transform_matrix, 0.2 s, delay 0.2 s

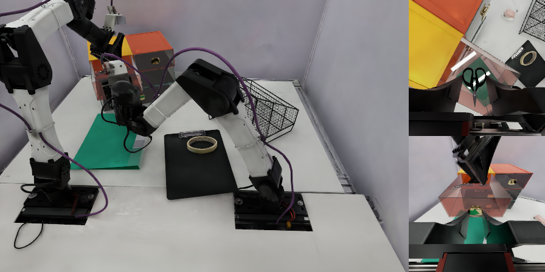R 307 183 193, 91 39 9, 39 -92 1, 35. L 421 222 240, 47 -43 -77, -58 -81 9, 58. Camera -437 -137 637, 76 3 -65, 4 -100 0
right matrix: -0.087 0.395 0.915 0.307 -0.027 -0.919 0.394 0.183 0.996 0.010 0.091 0.193; gripper: 0.035
left matrix: 0.663 -0.585 0.467 0.421 -0.408 -0.806 -0.429 0.222 0.627 0.094 -0.773 0.240; gripper: 0.058

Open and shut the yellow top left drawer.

right gripper: 0.001
left matrix: 0.677 -0.595 0.432 0.424 -0.433 -0.798 -0.420 0.212 0.594 0.097 -0.798 0.206; gripper: 0.017
